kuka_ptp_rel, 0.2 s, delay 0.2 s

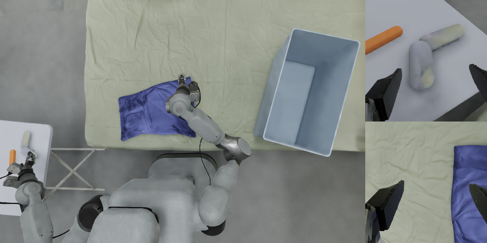R joints -26 68 -13 103 109 36 87, 571 -74 738, 54 5 -84, -83 -14 -54, 75. L joints 146 -53 -101 -110 -96 20 -25, 144 795 825, 42 65 -63, 83 -55 -2, 73. Camera 296 -189 1820, 4 11 -99, 0 -99 -11

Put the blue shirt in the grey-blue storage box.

R: PTP_REL {A1 -1.61, A2 -0.41, A3 0.00, A4 1.15, A5 2.69, A6 1.89, A7 -0.03}
R: GRIP(75.4)
L: PTP_REL {A1 0.14, A2 -0.81, A3 -1.29, A4 -4.33, A5 -1.98, A6 0.65, A7 -4.19}
L: GRIP(73.8)
